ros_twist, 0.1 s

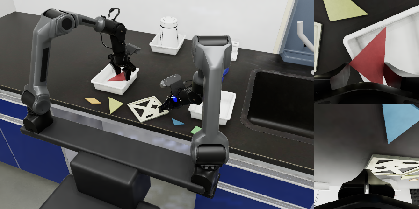R 320 -63 34, 37 65 -67, -87 48 -1, 0. L 380 177 82, 6 -2 -100, 35 94 1, 59. Camera -515 -365 730, 72 30 -62, 39 -92 0

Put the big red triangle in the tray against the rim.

right_twist: {linear: {x: 0.000, y: 0.000, z: 0.000}, angular: {x: 0.00, y: 0.00, z: 0.00}}
right_gripper: {position: 0.000}
left_twist: {linear: {x: -0.065, y: -0.114, z: 0.000}, angular: {x: 0.01, y: 0.02, z: -0.26}}
left_gripper: {position: 0.055}
